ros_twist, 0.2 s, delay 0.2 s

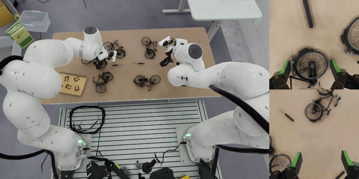R 476 -231 118, 49 18 -86, 59 -79 18, 81. L 534 209 5, 2 1 -100, -98 19 -2, 81. Camera -143 4 1028, 41 -2 -91, -5 -100 0

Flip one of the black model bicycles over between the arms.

right_twist: {linear: {x: 0.019, y: 0.142, z: -0.005}, angular: {x: -0.06, y: 0.06, z: 0.09}}
right_gripper: {position: 0.081}
left_twist: {linear: {x: -0.004, y: 0.001, z: 0.073}, angular: {x: -0.01, y: 0.01, z: 0.00}}
left_gripper: {position: 0.081}
